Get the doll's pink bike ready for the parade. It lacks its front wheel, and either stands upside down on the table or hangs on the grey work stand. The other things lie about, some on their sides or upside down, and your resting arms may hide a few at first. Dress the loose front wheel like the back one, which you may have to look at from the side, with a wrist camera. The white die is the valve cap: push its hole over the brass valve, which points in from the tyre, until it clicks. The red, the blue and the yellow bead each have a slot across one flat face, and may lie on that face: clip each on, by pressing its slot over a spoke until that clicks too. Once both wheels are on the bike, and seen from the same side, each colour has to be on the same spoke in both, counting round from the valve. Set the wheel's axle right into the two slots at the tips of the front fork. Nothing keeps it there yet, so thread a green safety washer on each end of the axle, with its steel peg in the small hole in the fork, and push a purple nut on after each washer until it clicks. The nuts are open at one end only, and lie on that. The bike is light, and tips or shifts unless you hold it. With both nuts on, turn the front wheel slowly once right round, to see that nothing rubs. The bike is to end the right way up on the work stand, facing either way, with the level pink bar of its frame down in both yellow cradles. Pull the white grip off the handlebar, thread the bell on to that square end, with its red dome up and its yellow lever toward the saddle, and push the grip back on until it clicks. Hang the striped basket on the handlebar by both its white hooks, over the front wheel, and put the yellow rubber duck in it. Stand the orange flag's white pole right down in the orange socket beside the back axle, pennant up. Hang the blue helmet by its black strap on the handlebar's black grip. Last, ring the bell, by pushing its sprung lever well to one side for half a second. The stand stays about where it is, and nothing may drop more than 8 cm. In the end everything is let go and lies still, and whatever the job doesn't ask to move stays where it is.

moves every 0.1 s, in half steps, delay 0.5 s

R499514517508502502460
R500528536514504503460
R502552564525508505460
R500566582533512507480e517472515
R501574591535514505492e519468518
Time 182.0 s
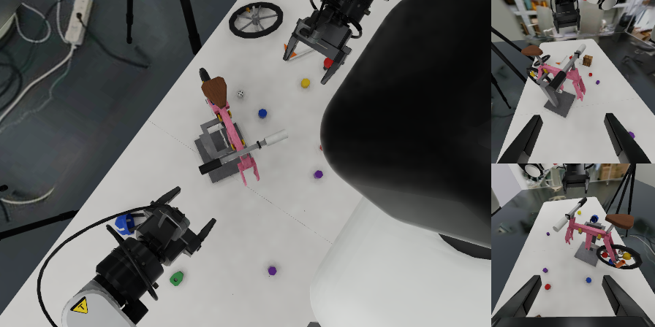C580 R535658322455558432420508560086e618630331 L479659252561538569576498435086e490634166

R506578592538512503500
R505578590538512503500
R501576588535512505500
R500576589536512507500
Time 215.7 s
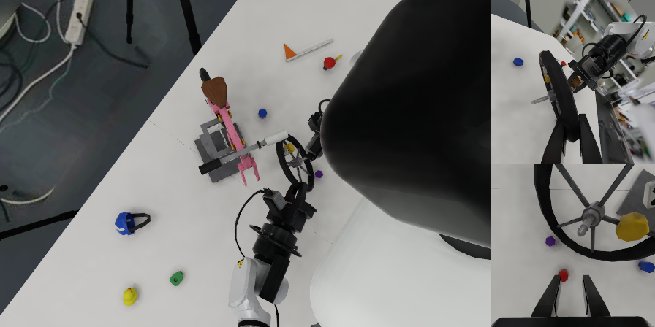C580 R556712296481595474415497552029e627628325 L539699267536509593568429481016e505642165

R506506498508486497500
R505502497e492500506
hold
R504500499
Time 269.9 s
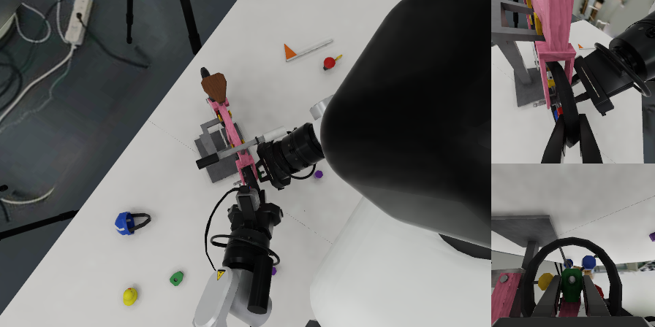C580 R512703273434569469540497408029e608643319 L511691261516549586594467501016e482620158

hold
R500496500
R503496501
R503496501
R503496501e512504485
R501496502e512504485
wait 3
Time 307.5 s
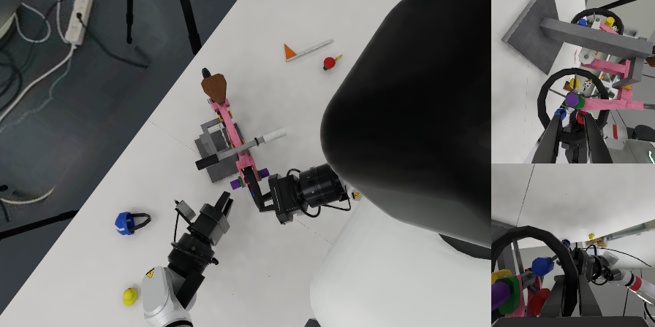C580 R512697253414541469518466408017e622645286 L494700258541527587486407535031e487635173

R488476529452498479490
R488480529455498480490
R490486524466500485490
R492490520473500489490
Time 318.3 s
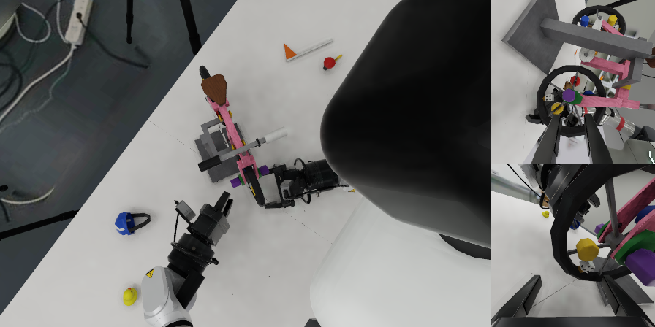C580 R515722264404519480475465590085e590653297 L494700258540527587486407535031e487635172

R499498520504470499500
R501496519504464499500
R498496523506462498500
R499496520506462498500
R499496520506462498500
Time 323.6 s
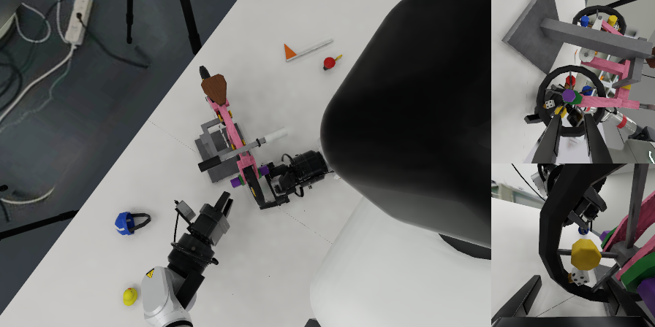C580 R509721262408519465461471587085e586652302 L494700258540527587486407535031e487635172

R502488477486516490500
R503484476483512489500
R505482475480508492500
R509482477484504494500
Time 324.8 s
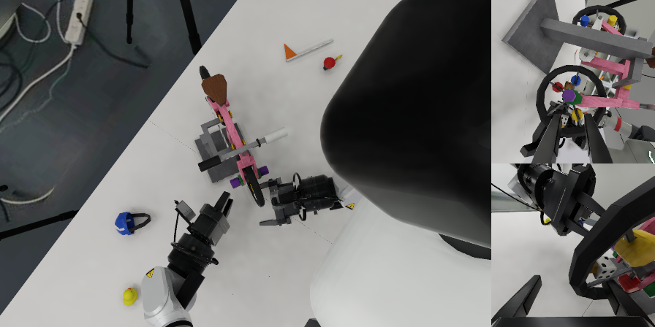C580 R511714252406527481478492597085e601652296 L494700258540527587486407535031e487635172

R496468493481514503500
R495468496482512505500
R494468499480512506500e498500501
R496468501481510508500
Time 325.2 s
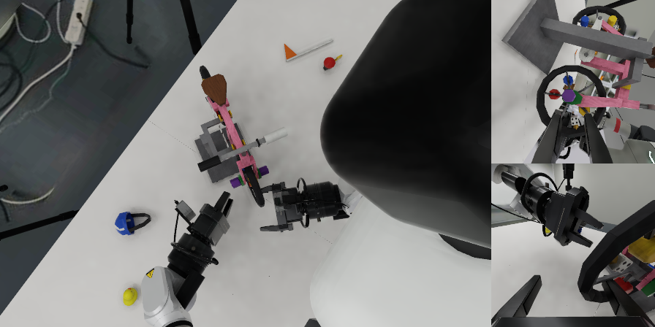C580 R512708250404525487487503599085e604651293 L494700258540527587486407535031e487635172

R494468502481508508500
R493470507482510509500
R492468510482510509500
R492468510485508510500
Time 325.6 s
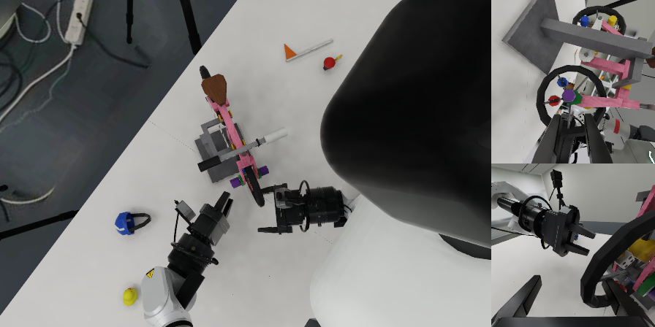C580 R511702250402521493496517599085e606651292 L494700258540527587486407535031e487635172

R490468514487510509500
R491474518491510508500
R488476522491510508500
R504486517493504504500
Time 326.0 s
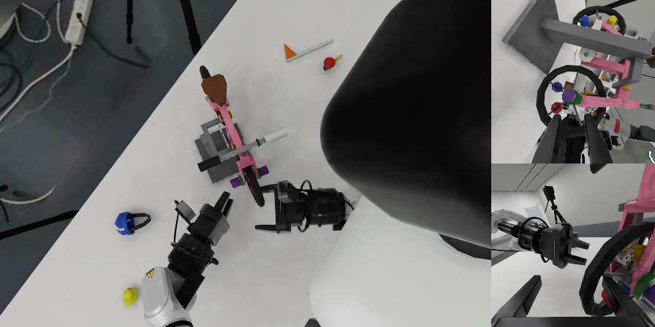C580 R510697251401515497501528596085e605651292 L494700258540527587486407535031e487635172

R519494511
R536504510502498499500
R543504507
R527502504
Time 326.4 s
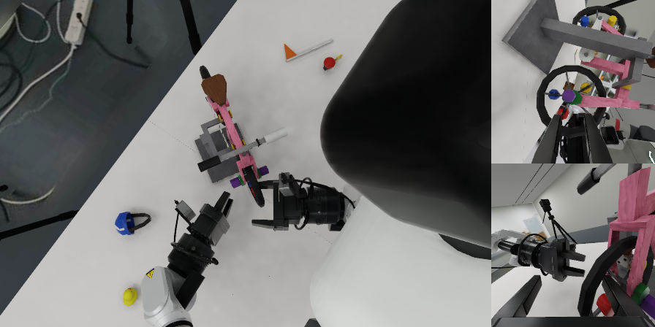C580 R508691254400509503506536593085e606651292 L494700258540527587486407535031e487635172

R511500498
hold
hold
hold
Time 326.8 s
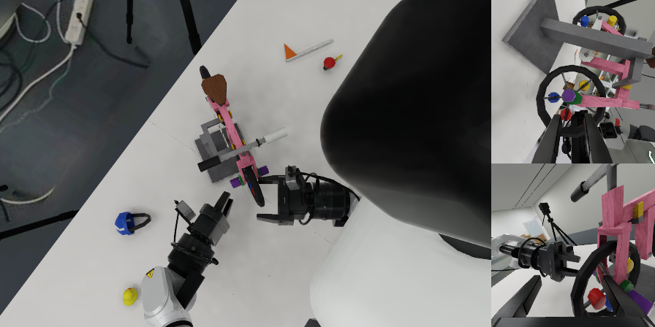C580 R513690258400508503506537593085e608650295 L494700258540527587486407535031e487635172

R506512484507496496500
R511526473513492491500
R515554466529482486500
R517574467540476481500
R512578485544472483500
R501570502543472488500
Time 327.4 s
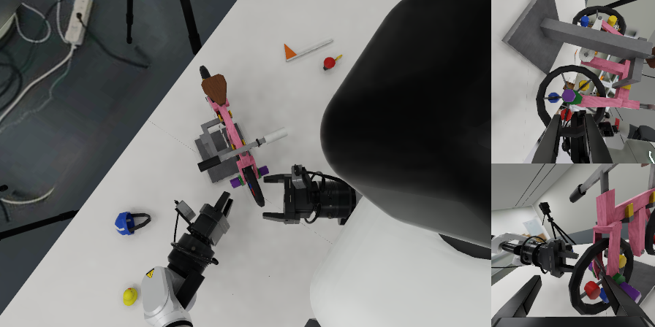C580 R515691257400509502505535593085e610650295 L494700258540527587486407535031e487635172

R494552513533478495500
R490536514521484498500
R493518507510492501500
R497506502
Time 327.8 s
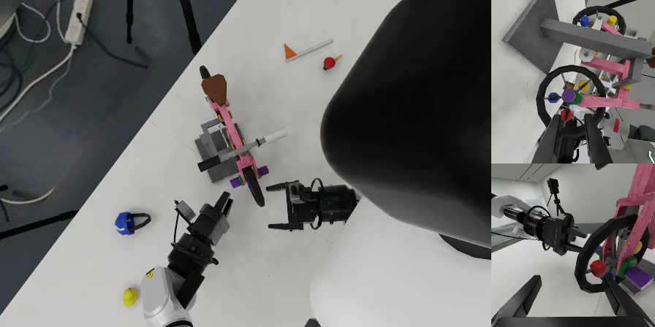C580 R518704251403522490493511599085e608650295 L494700258540527587486407535031e487635172

hold
hold
hold
hold
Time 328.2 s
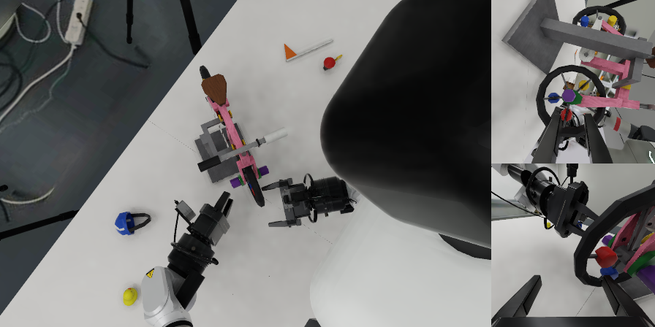C580 R517712253405526483482495598085e605651298 L494700258540527587486407535031e487635172

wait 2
R488498493
R478496488500502500500
R474496491
R478498493497502499500
R487490494493506500500
R491480494487512499500
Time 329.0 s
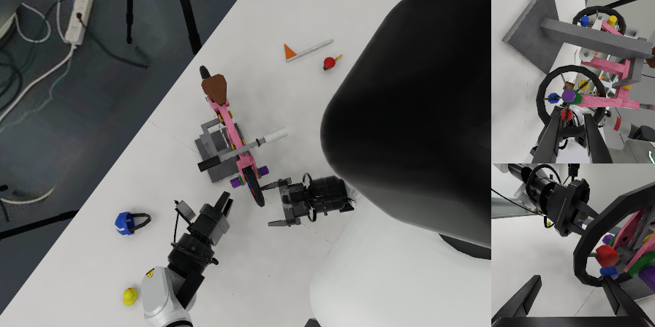C580 R517713253405526483481494598085e604651298 L494700258540527587486407535031e487635172

R497474495484514501500
R497474495484512501500
R496474498482512502500
R496472501483512504500
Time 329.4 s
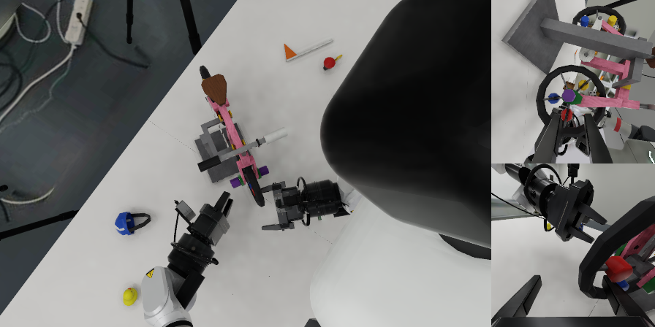C580 R512711250405526484483496598085e602652295 L494700258540527587486407535031e487635172

R497474502483510504500
R497474502482510505500
R496474505483510507500
R496474505483510507500
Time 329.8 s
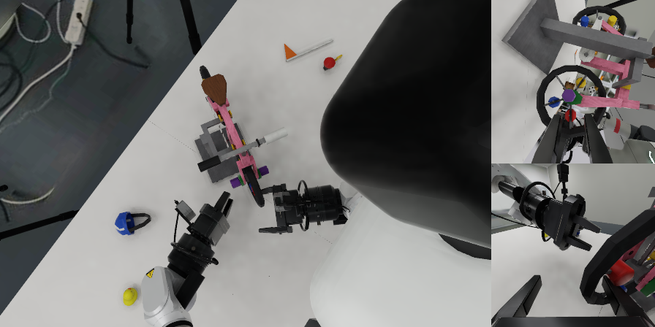C580 R511706249403523490491508599085e604652293 L494700258540527587486407535031e487635172

R496474508484510508500
R497472509486510507500
R511478517489506505500
R526482524491506504500e516494523
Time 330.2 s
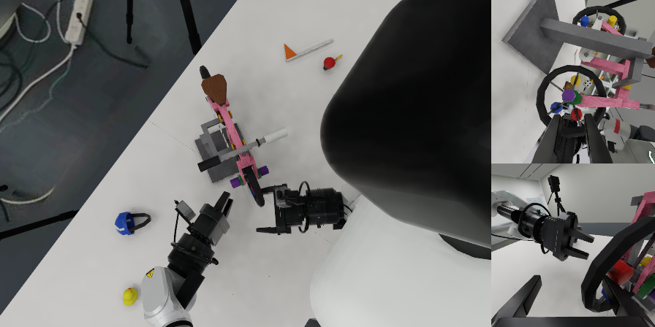C580 R510701249402519494497518598085e605651292 L494700258540527587486407535031e487635172

R537494526
R537494519498502501500
R523498513
R509502503
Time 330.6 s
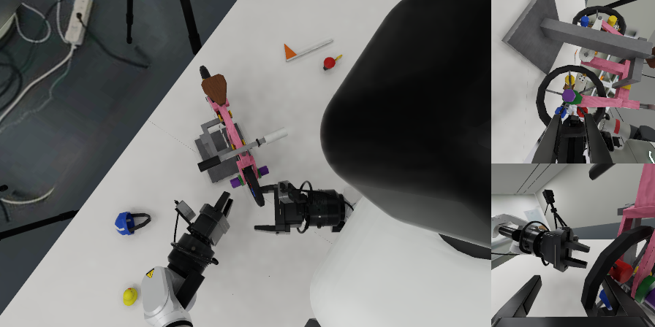C580 R510694251401512499502530595085e606651292 L494700258540527587486407535031e487635172

hold
hold
hold
hold
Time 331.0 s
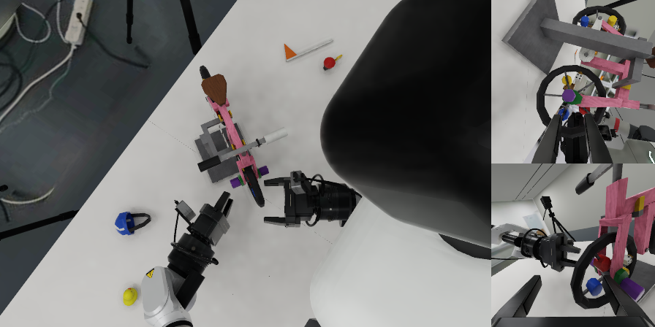C580 R516693255401511501504532595085e609650296 L494700258540527587486407535031e487635172

hold
hold
hold
hold
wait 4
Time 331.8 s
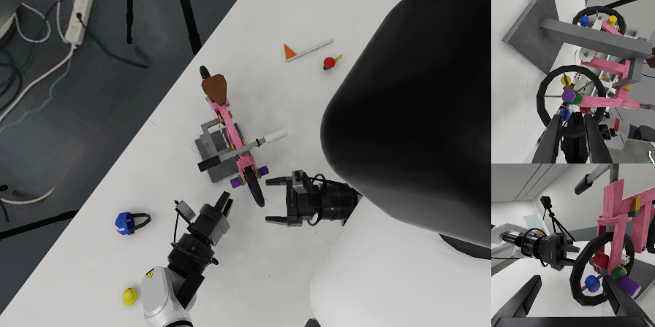C580 R516693256401511501504532595085e609650296 L494700258540527587486407535031e487635172

hold
hold
hold
hold
hold
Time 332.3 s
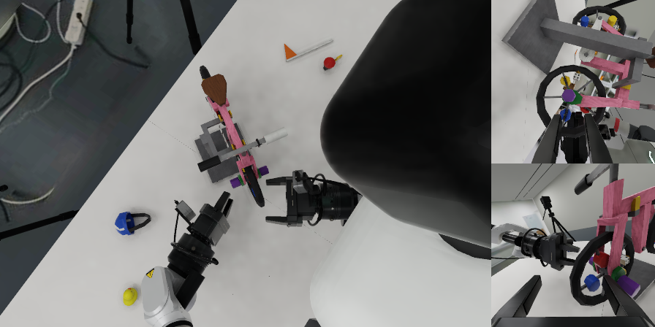C580 R516693256401511501504532595085e610650296 L494700258540527587486407535031e487635172

hold
hold
hold
hold
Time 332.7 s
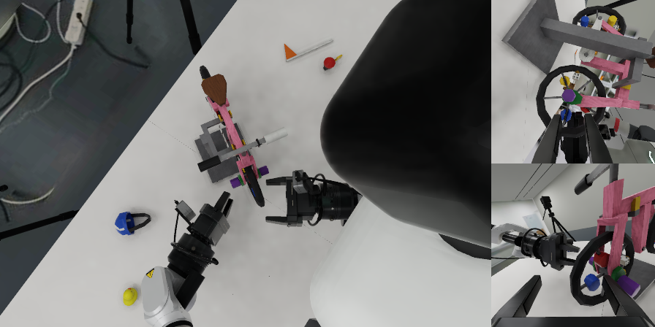C580 R516693256401511501504532595085e610650296 L494700258540527587486407535031e487635172

hold
hold
hold
hold
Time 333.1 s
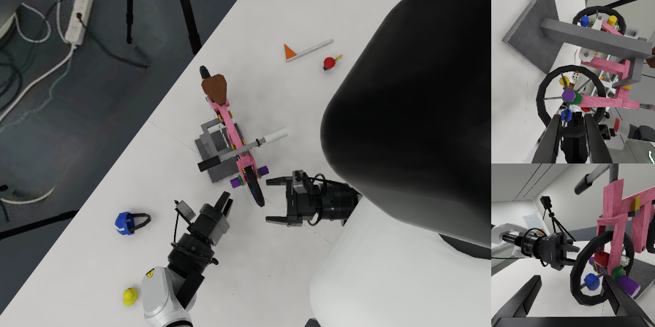C580 R516693256401511501504532595085e610650296 L494700258540527587486407535031e487635172

hold
hold
hold
hold
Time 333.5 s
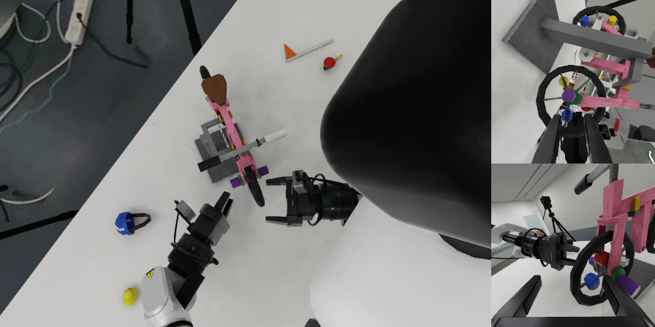C580 R516693256401511501504532595085e610650296 L494700258540527587486407535031e487635172

hold
hold
hold
hold
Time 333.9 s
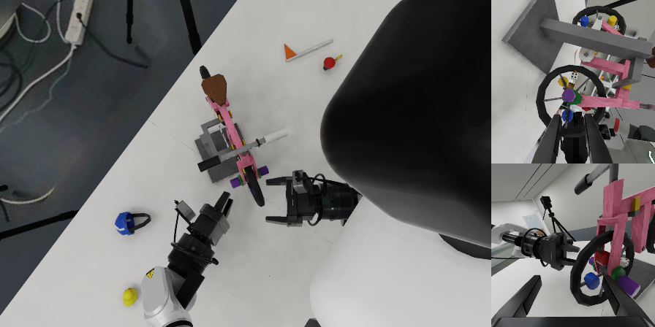C580 R516693256401511501504532595085e610650296 L494700258540527587486407535031e487635172

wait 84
R503488519501496502460
R508476538504494502460
R513460570508492504467
R517448590508490504486
R517446604509486506495
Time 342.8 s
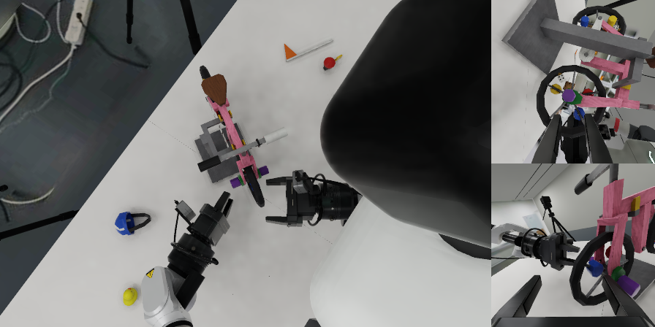C580 R516693256401511501504532595085e610649298 L494700258540527587486407535031e487635172

R514444604510484508500
R506452609516482509500
R497458610518478509500
R469492598522474512500
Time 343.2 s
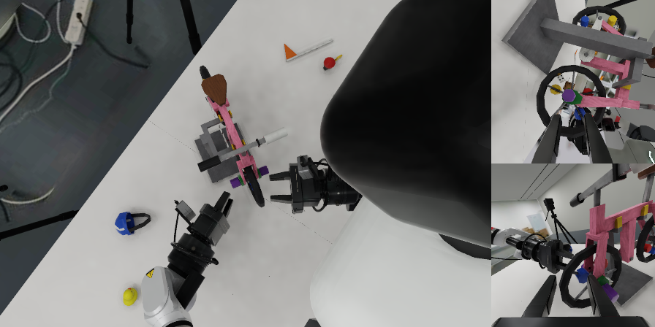C580 R519687266401509496499529596041e614645308 L494700258540527587486407535031e487635172

R443522584524470515500e426486547
R432548546522472512500
R429560516518478509500
R447548497510484508500
